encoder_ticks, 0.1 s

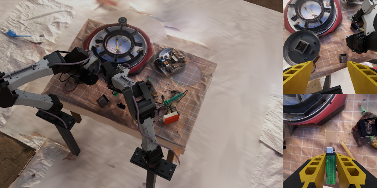R joints 56 109 75 -34 17 49, 280 53 78, 44 15 -89, 9 -99 -12, 21. L joints -32 54 51 -55 -9 -12, 217 179 191, 53 -13 -84, -28 -96 -3, 79. Camera -401 -417 1281, 48 24 -84, 45 -90 0
2682,3289,2903,1664,2240,2604,21,1686,2660,2627,1419,1941,1912,79

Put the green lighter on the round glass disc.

2561,3245,2900,1655,2227,2545,0,1463,2691,2494,1554,1796,1728,78
